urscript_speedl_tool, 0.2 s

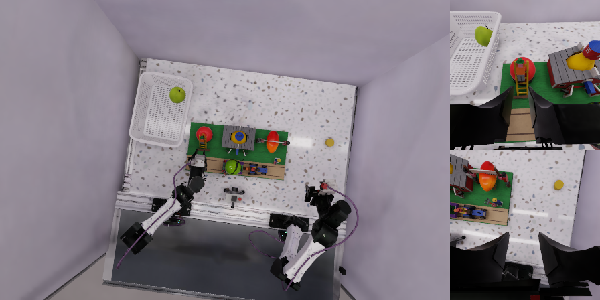R 377 1193 -116, -3 66 75, 100 1 2, 56. L -125 1294 41, 12 27 96, 99 2 -13, 30. Camera 1429, -1 100 4, 100 1 0

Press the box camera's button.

speedl(in_tool([0.005, -0.052, 0.025, 0.17, -0.20, 0.18]), a=5) # right
rq_move(130) # right
speedl(in_tool([0.015, -0.046, 0.017, -0.01, -0.16, 0.17]), a=5) # left
rq_move(166) # left
